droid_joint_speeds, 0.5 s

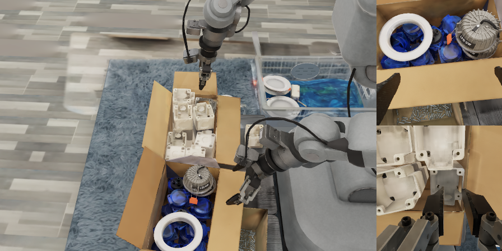R joints -41 49 -26 91 100 -42 57, 391 -212 213, 13 -5 -99, 4 -100 5, 23. L joints 97 -65 -18 -110 -24 32 -12, 296 217 245, 55 -8 -83, -15 -99 -1, 100. Camera 352 844 1160, 5 -68 -74, -100 -7 -1

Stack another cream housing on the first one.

[0.52, 0.02, -0.48, -0.30, 0.32, 0.01, -0.12, 0.76, 0.00, 0.00, 0.00, 0.00, 0.00, 0.00, 0.00, 0.00]
